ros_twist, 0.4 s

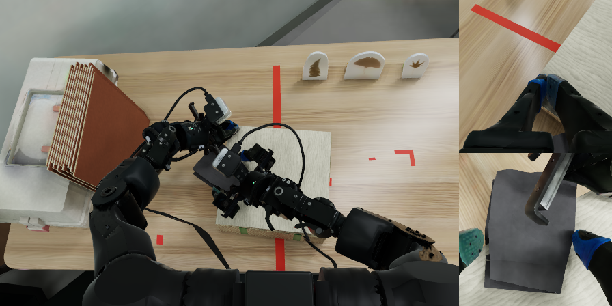R 292 101 92, 48 58 -66, 81 -58 8, 83. L 401 85 91, 40 -70 -59, -87 -49 -1, 0. Camera 1 5 928, 37 10 -92, 2 -99 -11

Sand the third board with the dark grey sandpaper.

right_twist: {linear: {x: -0.128, y: 0.007, z: 0.001}, angular: {x: 0.02, y: 0.04, z: 0.14}}
right_gripper: {position: 0.050}
left_twist: {linear: {x: 0.002, y: -0.001, z: 0.001}, angular: {x: 0.00, y: 0.00, z: 0.00}}
left_gripper: {position: 0.000}
